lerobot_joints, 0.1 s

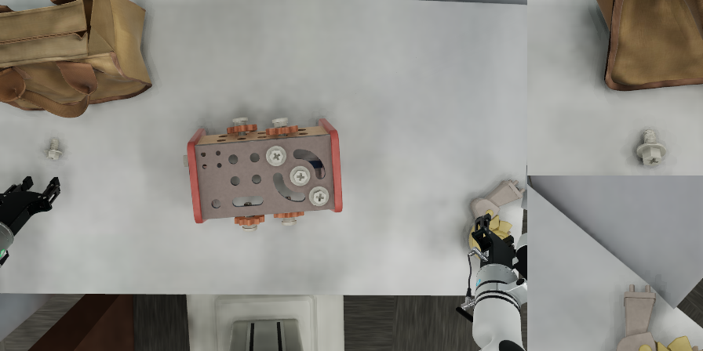R joints 18 75 -135 -114 -161 -90 -79, 287 -413 94, 31 -43 -85, -69 -71 11, 50. L joints -41 -53 177 81 90 7 -209, 371 411 77, 40 -5 -91, -2 -100 5, 45. Camera 489 4 858, -13 0 -99, 0 -100 0
{"right_j1.pos": 17.6, "right_j2.pos": 75.4, "right_j3.pos": -135.2, "right_j4.pos": -114.2, "right_j5.pos": -160.8, "right_j6.pos": -90.3, "right_j7.pos": -78.8, "right_grip.pos": 81, "left_j1.pos": -40.5, "left_j2.pos": -52.7, "left_j3.pos": 177.5, "left_j4.pos": 80.6, "left_j5.pos": 89.7, "left_j6.pos": 6.5, "left_j7.pos": -208.9, "left_grip.pos": 72}

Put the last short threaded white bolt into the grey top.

{"right_j1.pos": 17.6, "right_j2.pos": 75.4, "right_j3.pos": -135.2, "right_j4.pos": -114.2, "right_j5.pos": -160.8, "right_j6.pos": -90.3, "right_j7.pos": -78.8, "right_grip.pos": 82, "left_j1.pos": -36.8, "left_j2.pos": -53.4, "left_j3.pos": 171.7, "left_j4.pos": 80.3, "left_j5.pos": 98.3, "left_j6.pos": 9.4, "left_j7.pos": -211.7, "left_grip.pos": 74}
